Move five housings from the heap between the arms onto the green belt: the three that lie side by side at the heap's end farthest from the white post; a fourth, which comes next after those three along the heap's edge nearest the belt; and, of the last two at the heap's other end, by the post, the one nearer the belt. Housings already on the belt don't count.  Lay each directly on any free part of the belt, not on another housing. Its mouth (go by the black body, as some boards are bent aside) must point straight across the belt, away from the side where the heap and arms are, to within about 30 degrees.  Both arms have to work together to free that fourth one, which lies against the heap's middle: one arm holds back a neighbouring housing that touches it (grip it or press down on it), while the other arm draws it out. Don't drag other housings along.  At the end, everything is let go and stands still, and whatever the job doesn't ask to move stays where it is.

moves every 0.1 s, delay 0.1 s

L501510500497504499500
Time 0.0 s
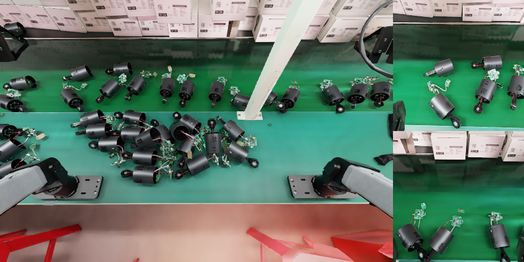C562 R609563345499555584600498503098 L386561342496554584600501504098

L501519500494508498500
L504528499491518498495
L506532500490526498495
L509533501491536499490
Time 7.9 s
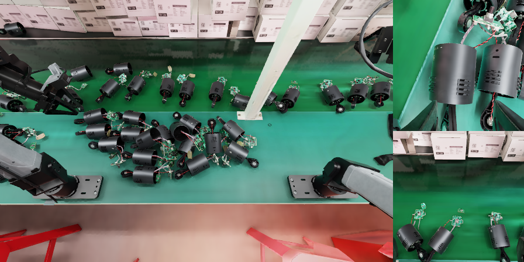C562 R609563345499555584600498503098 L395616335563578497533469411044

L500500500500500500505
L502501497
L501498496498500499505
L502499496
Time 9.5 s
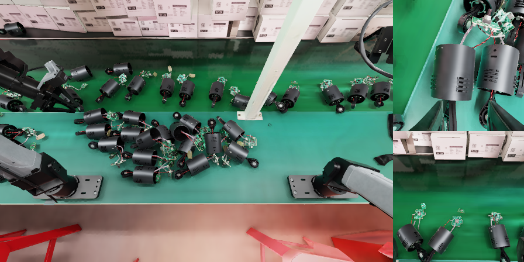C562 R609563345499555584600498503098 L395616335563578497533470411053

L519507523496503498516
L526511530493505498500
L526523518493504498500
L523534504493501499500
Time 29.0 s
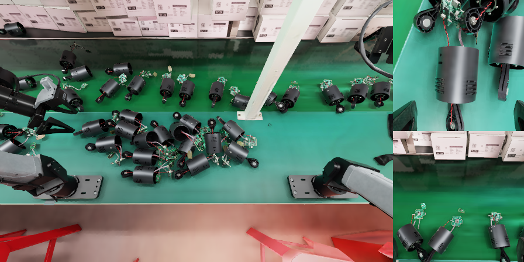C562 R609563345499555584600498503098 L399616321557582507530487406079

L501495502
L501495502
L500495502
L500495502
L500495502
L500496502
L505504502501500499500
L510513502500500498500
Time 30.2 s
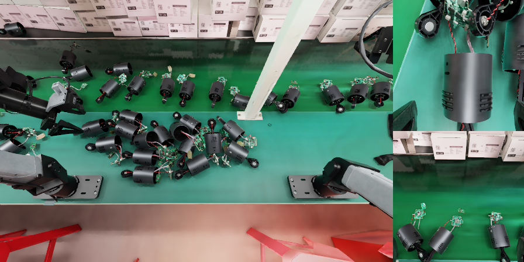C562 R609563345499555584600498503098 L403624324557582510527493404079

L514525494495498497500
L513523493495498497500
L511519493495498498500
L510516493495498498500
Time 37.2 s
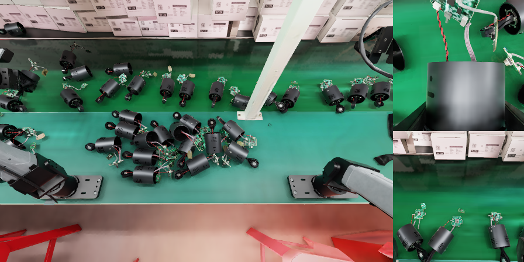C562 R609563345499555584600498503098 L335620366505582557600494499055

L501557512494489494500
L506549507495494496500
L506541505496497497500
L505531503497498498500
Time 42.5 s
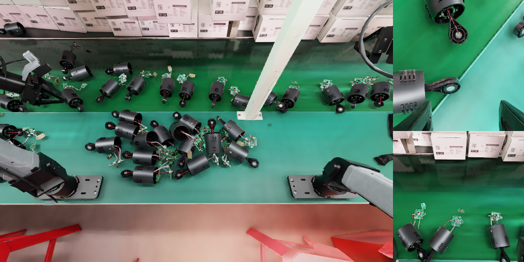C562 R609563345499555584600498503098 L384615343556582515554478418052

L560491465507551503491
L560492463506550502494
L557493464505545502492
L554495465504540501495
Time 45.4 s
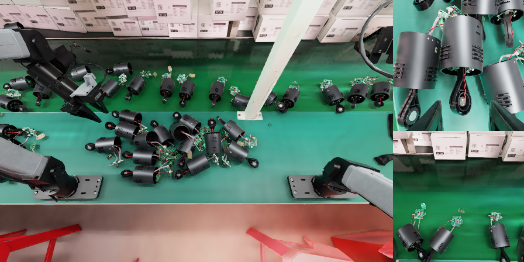C562 R609563345499555584600498503098 L422615325553581475479484404039

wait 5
L500505501504501498500
L500510500507501496500
L500522498510503496500
L501531493510505495500
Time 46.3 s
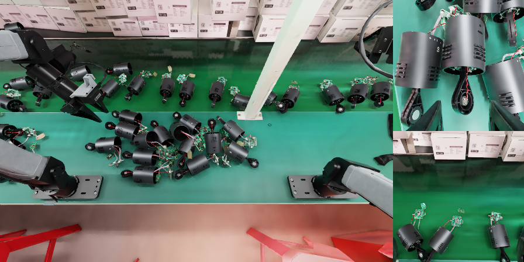C562 R609563345499555584600498503098 L422617325553582480478491403039

L503534490505505495500
L505533488500505496500
L505526490497503496500
L505523490495501497500
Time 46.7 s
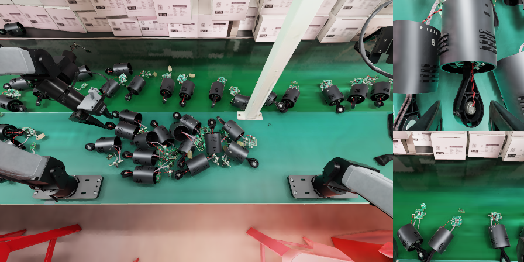C562 R609563345499555584600498503098 L422626324554583483474497403039

L504516491496501497500
L504511492497501497500
L501507495498501498500
L499506498499501500500
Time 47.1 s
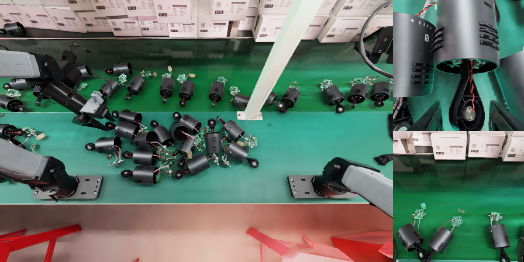C562 R609563345499555584600498503098 L422628324554583482474496403039

L499506498
L499506499
L499506499
L499506499
L499506499
L503505497500500498500
L507504494
L508504492499499497500
L510503491498498497500
L510502492498497497500
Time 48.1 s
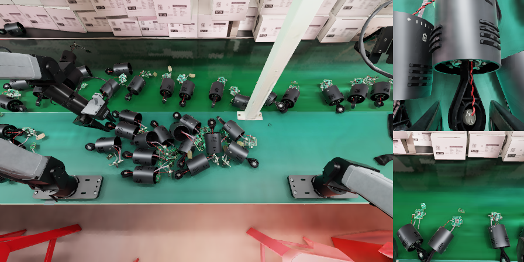C562 R609563345499555584600498503098 L423630323554582483474497403039

L510501493499497498500
L509501493499496498500
L509501492499496498500
L509502492498496498500
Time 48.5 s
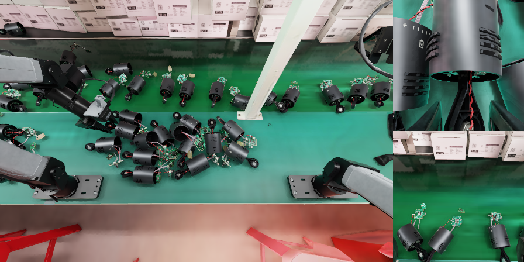C562 R609563345499555584600498503098 L425630322554583485476498403039

L509502491498496498500
L507502492498496498500
L506501493498496498500
L505500495498497498500
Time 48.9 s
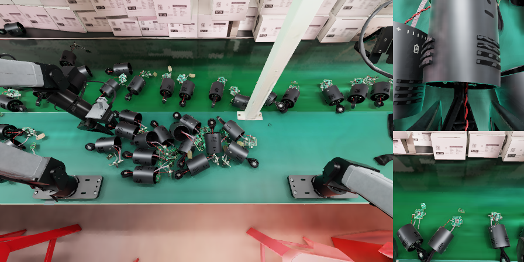C562 R609563345499555584600498503098 L426631321554583486479497402039

L505500495499498498500
L503500496
L500501498499499499500
L500501498
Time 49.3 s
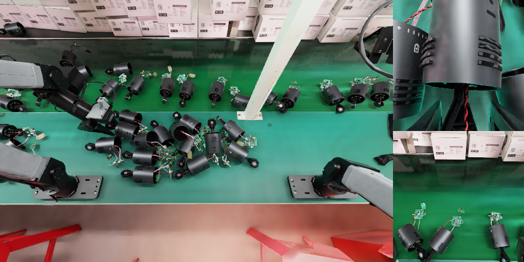C562 R609563345499555584600498503098 L426632321555582486480496402039

L501501498
L501501498
L501501497
L501501497
L501501497
L501501497
L501501497
L501501497
L501501497
L501500498
L501500498
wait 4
L501500499499500500495
L501500499499500500495
L500500500500500500494
L500500501500500500494
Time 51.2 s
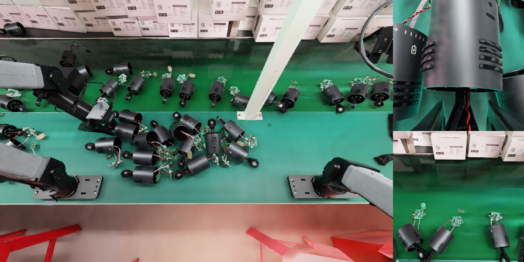C562 R609563345499555584600498503098 L426631321555582486480496402033

L500500500500500500494
L500500500500500500494
L500500500500500500494
L500500500500500500495
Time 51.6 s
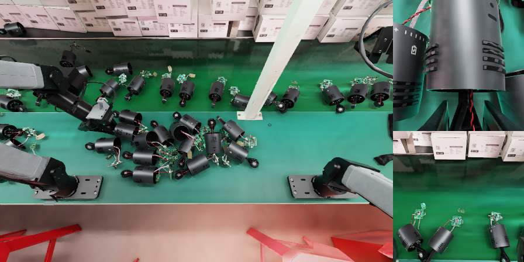C562 R609563345499555584600498503098 L426631321555582486480496402029

L500500500500500500495
L503500499500500500507
L506500498
L507500497
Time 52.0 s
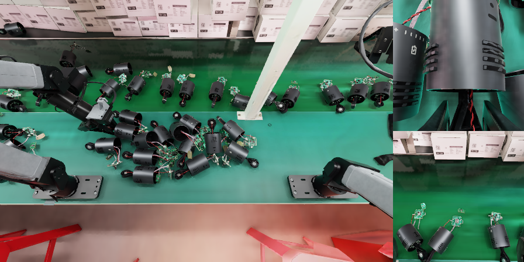C562 R609563345499555584600498503098 L426632321555582486480496402029

L509501497
L510501497
L510500497
L510500497
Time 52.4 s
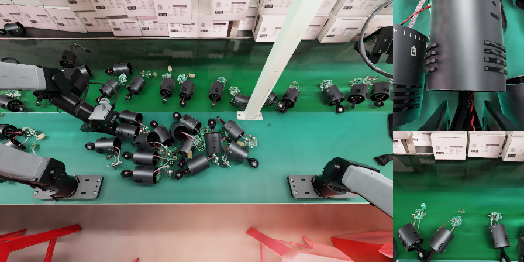C562 R609563345499555584600498503098 L428632320555582486481496402029

L510501497
L509501497
L508500496
L507500496
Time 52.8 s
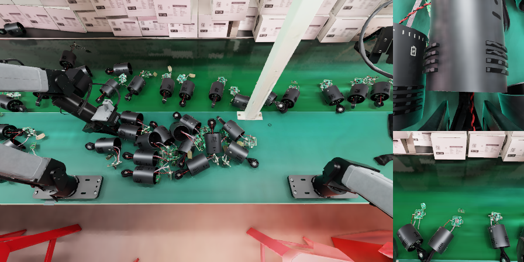C562 R609563345499555584600498503098 L429633320555583486482496402029

L506499497
L504499498
L502500500
L502500500
L502500500
L502500500
L502500499
L502500500
L502500500
L502500500
L502500500
L502499500
L502499500
L502499500
L502500501
L502500501
R491504495499496500500 L502499500500501500514
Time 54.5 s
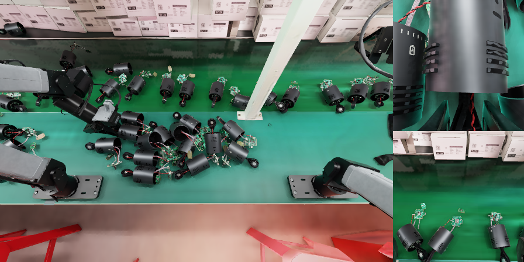C562 R609563345499555584600498503098 L430633320555583486482496402028

R483507490498492500500 L502499500500501500508
R471514482495485499500 L498491504502501500500
R461519476494479498500 L494483508504500501500
R449523469492472496500 L490472511505500502500
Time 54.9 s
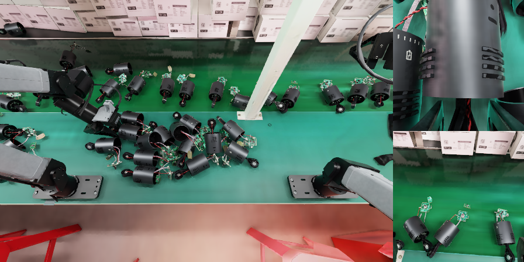C562 R602565340490558581599498514098 L430633318555581483480493402037

R441526464491467495500 L488464516507500503500
R440527462490466494500 L489465525503500503507
R444529463489469493500 L491471531498500504507
R441530468490471493500 L497481540493500505517
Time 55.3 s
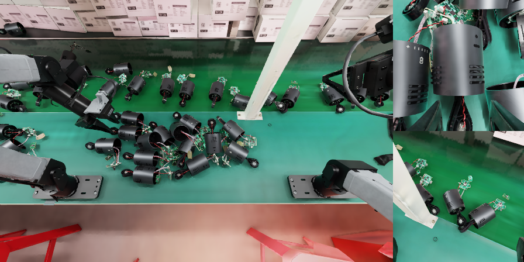C562 R582573327465567565586496551098 L429622322555581480480490403043

R440530473491474492500 L501489542490499506514
R439528475492479493495 L502492543490499507518
R438525479493484494495 L501492540490499507512
R436518484496489496490 L500494532494499506509
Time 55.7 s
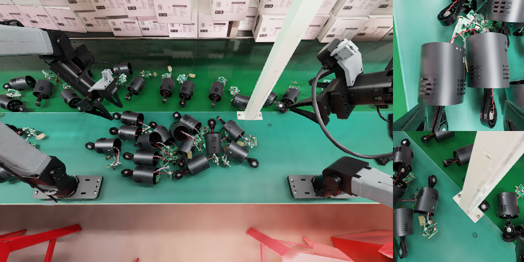C562 R557579316448574543560495580094 L430618335554578468480475405067

R434511488498492498490 L499497524497499506500
R432509492500495499490 L497497513499499505500
R430506495501497500490 L497498508500500505500
R428500499504499502490 L496497504501499503500
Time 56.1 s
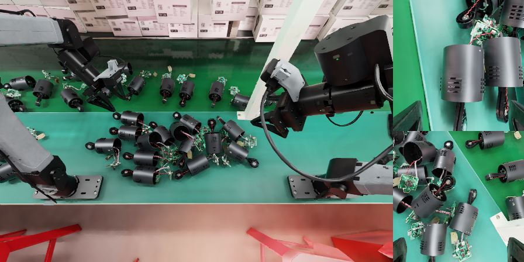C562 R532585311444576533545495589079 L431618340553578466481472406070

R428498501505501502490 L496496504
R427495503506502503490 L496497504
R426495505507502503490 L496497504
R426495505508501503490 L496497504
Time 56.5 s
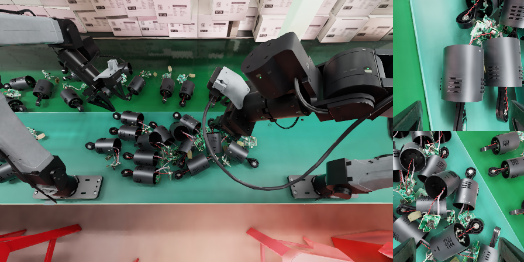C562 R506587309442574534541491591064 L431618340553578466481472406070

R425495505509500503490 L496497504
R426499505508500503490 L496497504
R427502506507500503490 L496497504
R431509507506500502490 L496497503
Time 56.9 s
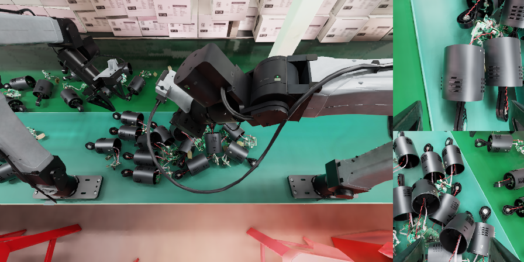C562 R481588310439570537539486591049 L431617340552578467482472406070

R432513506506500502490 L497498501
R437519506505500502490 L498499501
R440524506504501501490
R446530507503501500490
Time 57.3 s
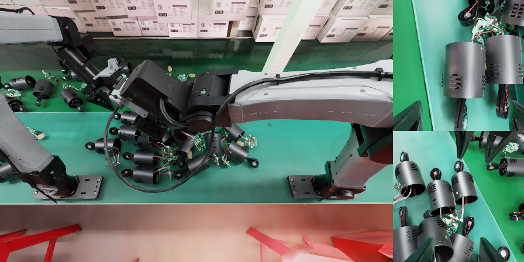C562 R459595312438568539538483591034 L430617340551579467483471406070

R450534507502501499490
R458532506501501499494
R463529505
R474519503
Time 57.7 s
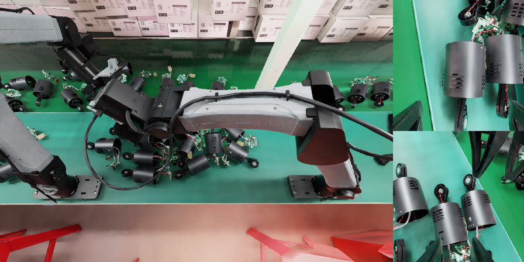C562 R444606315438568539538482591025 L430617340551579467483472406070

R481513501
R490507499
R494503499
R497502500
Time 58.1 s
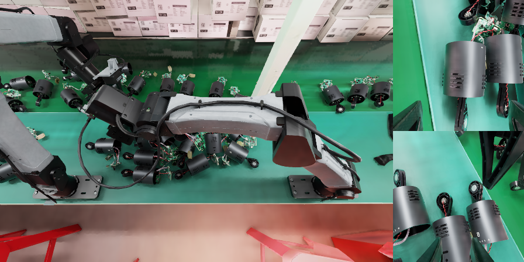C562 R440608315438568539538483591025 L430617341551579467483472406070

R498501502500501500500
R499503502
R499504502
R499505501
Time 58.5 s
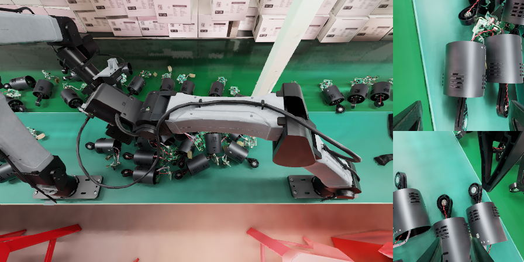C562 R440607315437567539538483591025 L430617341551579467483472406070

R499504501
R499505501
R499504501
R499505502
R499505502
R499505501
R499505501
R499505501
R499505501
R499505501
R498513503499500499500 L501509497499501499500
R498521505499499498500 L502518493499503500500
R493530505498498498500 L502530490499504500500
R490537505498498498500 L501540485497504499500
R491541507498499497500 L505539483496503499500
R492536509 L508537482494502498500
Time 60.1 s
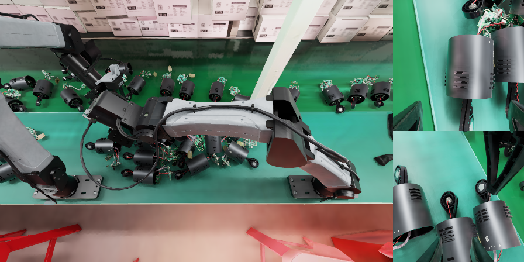C562 R438617315439570537536483592025 L430624340551580469482475405070

R495530509499500499500 L509535481493501498500
R497528509499500499500 L509534481492500498500
R500528507 L508529482493500498500
R503532506499500498500 L507525483493500499500
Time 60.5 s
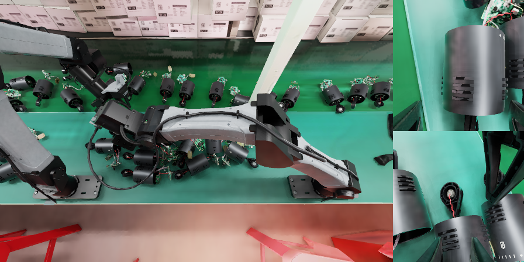C562 R436624316438570536536484592025 L432631338551580469480475405070

R506533504499500496500 L506520484493500499500
R507534503499500495500 L504516486493500499500
R509534503499500494500 L501512490495500499500
R510534503499500494500 L498510494497500500500
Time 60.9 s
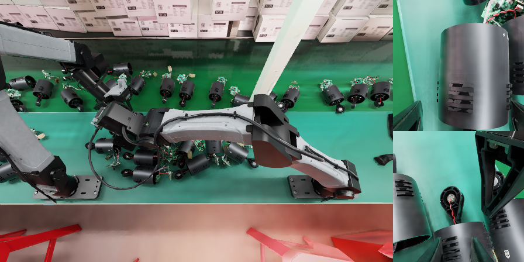C562 R435625316436567537536484592025 L433632337551580468480475405070

R508524502499501494500 L499510494497500500500
R507514500499502495500 L499510494497500500500
R507513500499502495500 L499510494497500500500
R505513501499502496500 L499510494497500500500
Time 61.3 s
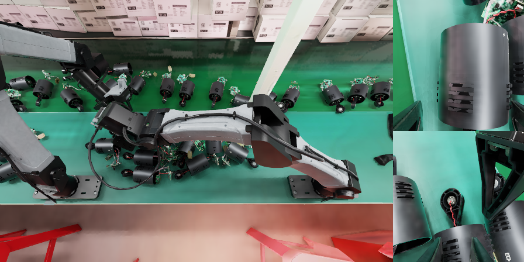C562 R435625316436567537536484592025 L433632337551580468480475405070

R505513501499502496500 L500510494497500500500
R505514501499502496500 L500510494497501500500
R505514501499502497500 L500510494497501500500
R504514501500502497500 L500510494497500500500
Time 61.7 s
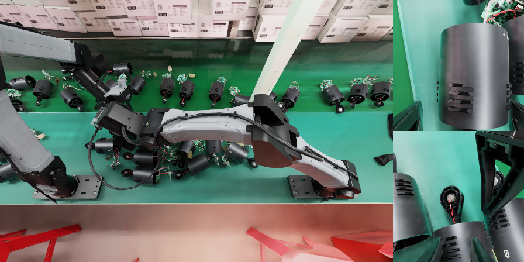C562 R435625316437568537535484592025 L433632337551580468480475405070

R504514501500502497500 L500510495
R504514502499502497500 L499510495497500500500
R505514502500502497500 L499510494497500500500
R504514502500502497500 L500510495
R505514502499502497500 L500510494497501500500
R505514502499502497500 L500510494497500500500
R504515501500502497500 L500511495
R504514501500502497500 L499510494497500500500
R504514501499502497500 L499510493497500500500
R505514502499502497500 L499511492497501500500
R505514502500502497500 L499513492497501500500
R504514501499502497500 L499512492497500500500
R504514501499502497500 L499511492496500500500
R504514501500502497500 L500511491496501500500
R504514501500502497500 L500511492496501500500
R505514502500502497500 L500511493497500500500
R505514503499502497500 L499511493497500500500
R505515502499502497500 L499511492496500500500
R504514501500502497500 L499511492496500500500
R504514501500502497500 L499511492496500500500
R504514501499502497500 L500511492497501500500
R505514502500502497500 L500511492497501500500
R504514502500502497500 L500511492496500500500
R505514502500502497500 L499511492496500500500
R505514502499502497500 L499511493497500500500
R505514502499502497500 L499511493497500500500
R504514501500502497500 L499511492496500500500
R504514501500502497500 L499506492496500500509
R504514501499502497500 L499501493496500501509
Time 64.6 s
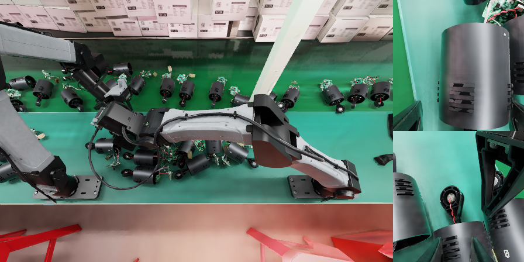C562 R435625316437568537535484592025 L433632337551580468480475405075

R505514502499502497500 L500502494496500501505
R504514502500502497500 L500503496
R504514501500502497500 L499506498
R504514501499502497500 L499508497
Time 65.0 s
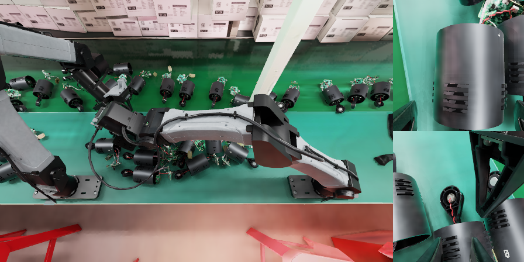C562 R435625316437568537535484592025 L432632336551580467480473406079

R505514502499502497500 L499511496
R504514502499502497500 L499513495
R504514501499502497500 L499512494
R504514501500502497500 L499511493
R504514501500502497500 L499511492497500500500
R504514502499502497500 L499511492497500500500
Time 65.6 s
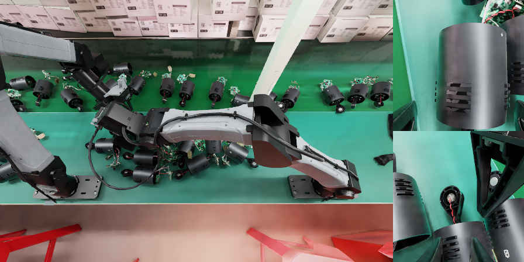C562 R435625316437568537535484592025 L432632336551580468480474405079

R505514502499502497500 L499511492497500500500
R504514502500502497500 L499510491496500500500
R504514501499502497500 L499510491496500500500
R504514501499502497500 L499509493497501500500
